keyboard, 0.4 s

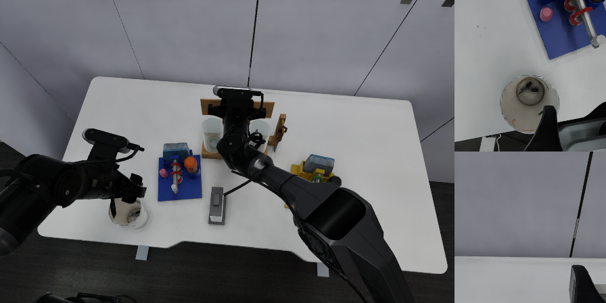R 28 624 458, 6 36 93, 100 3 -7, 30. L -217 568 192, 9 95 30, 96 0 -27, 56. Camera 858, 0 91 42, 100 0 0

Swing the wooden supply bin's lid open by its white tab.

R> f4 w12 i1 x5
